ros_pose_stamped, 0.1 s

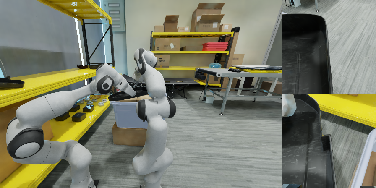R 384 -81 719, -24 42 -88, 91 41 -6, 49. L 236 -93 688, 39 -61 -69, -86 -52 -3, 13. Camera -520 -225 943, 94 9 -32, 10 -100 0
right_pose: {position: {x: 0.3842, y: -0.0812, z: 0.7191}, orientation: {x: -0.533, y: -0.809, z: -0.111, w: 0.222}}
right_gripper: {position: 0.0489}
left_pose: {position: {x: 0.2358, y: -0.0928, z: 0.6875}, orientation: {x: 0.798, y: -0.458, z: 0.349, w: 0.179}}
left_gripper: {position: 0.0132}

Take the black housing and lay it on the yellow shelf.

right_pose: {position: {x: 0.4412, y: -0.0944, z: 0.7279}, orientation: {x: -0.626, y: -0.738, z: -0.145, w: 0.206}}
right_gripper: {position: 0.0780}
left_pose: {position: {x: 0.2130, y: -0.0443, z: 0.6968}, orientation: {x: 0.811, y: -0.436, z: 0.352, w: 0.167}}
left_gripper: {position: 0.0000}
